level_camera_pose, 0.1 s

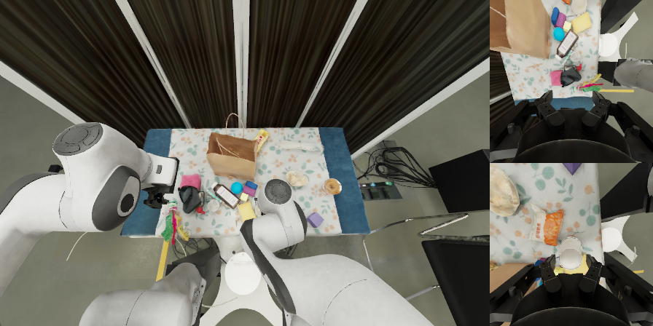R 81 758 99, 0 100 0, -16 0 -99, 66. L -258 554 139, 0 100 1, -4 1 -100, 85. Camera 867, -1 93 38, 100 1 0
R520690275500600500484500401066 L435638285500600501496501400085

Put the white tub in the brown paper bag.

R520691275500600500485500401066
